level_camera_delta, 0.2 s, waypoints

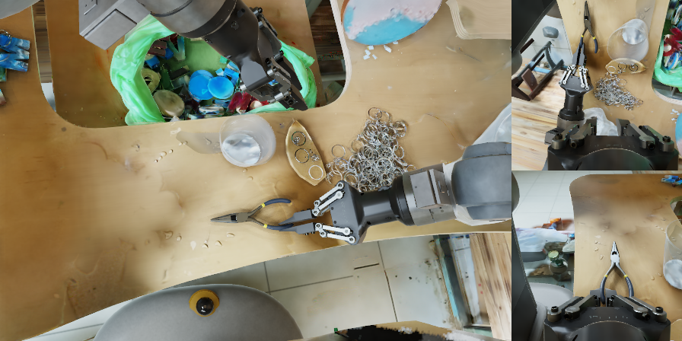R 236 703 112, -71 69 -12, -17 0 98, 7. L 183 488 230, 72 68 -11, -11 27 96, 28. Camera 720, 25 93 26, 97 -26 0

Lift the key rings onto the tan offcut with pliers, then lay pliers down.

R499503502500500500493 L500500500500500500501
